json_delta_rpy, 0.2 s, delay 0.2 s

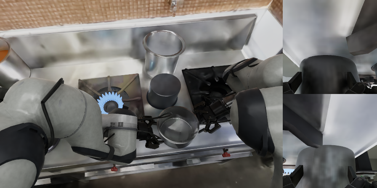R 425 -262 53, -24 75 -61, -96 -27 4, 87. L 393 -98 48, 9 -77 -64, 99 13 -1, 88. Camera 124 10 855, 52 -3 -85, -6 -100 0

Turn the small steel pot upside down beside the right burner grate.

{"right": {"position": {"x": -0.1, "y": 6.1, "z": 7.9}, "rotation": {"roll": 0.6, "pitch": 0.2, "yaw": 0.1}, "grip": 1.00}, "left": {"position": {"x": 1.6, "y": -6.8, "z": 9.8}, "rotation": {"roll": -0.8, "pitch": 0.1, "yaw": -0.4}}}
